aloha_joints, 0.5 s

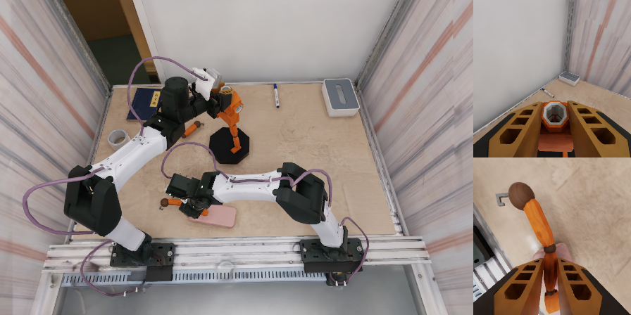R joints 74 120 88 -37 5 14, 145 150 62, 18 33 -93, 85 -52 -3, 17. L joints -28 89 71 9 19 3, 412 25 332, 66 -73 -15, -74 -67 1, 34. Camera -171 4 939, 50 -1 -87, -2 -100 0
[-0.485, 1.554, 1.235, 0.161, 0.337, 0.057, 0.36, 1.285, 2.086, 1.539, -0.646, 0.081, 0.252, 0.19]

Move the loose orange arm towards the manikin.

[-0.446, 1.538, 1.241, 0.103, 0.442, 0.097, 0.00, 1.328, 2.401, 2.020, -0.811, 0.138, 0.305, 0.00]
